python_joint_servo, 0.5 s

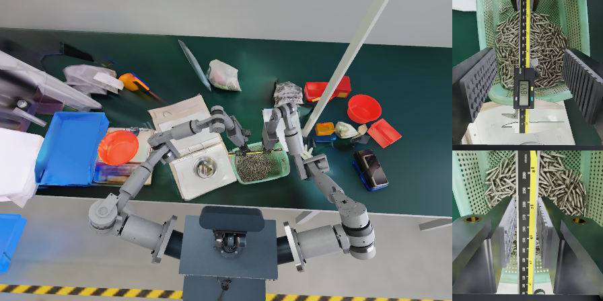R joints -41 96 91 -91 17 132 110, 466 -165 173, 1 0 -100, -99 -17 -1, 15. L joints 5 98 -50 -74 -66 92 -4, 444 -67 260, 7 -41 -91, -98 -17 1, 51. Camera -131 14 1319, 45 1 -89, 5 -100 1
right.servo_j([-0.720, 1.679, 1.592, -1.580, 0.303, 2.302, 1.919])
right.gripper.move(0.015)
left.servo_j([0.089, 1.718, -0.868, -1.283, -1.152, 1.602, -0.067])
left.gripper.move(0.051)

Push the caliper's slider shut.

right.servo_j([-0.722, 1.687, 1.588, -1.590, 0.303, 2.303, 1.923])
right.gripper.move(0.000)
left.servo_j([0.139, 1.772, -0.813, -1.184, -1.096, 1.491, 0.001])
left.gripper.move(0.037)
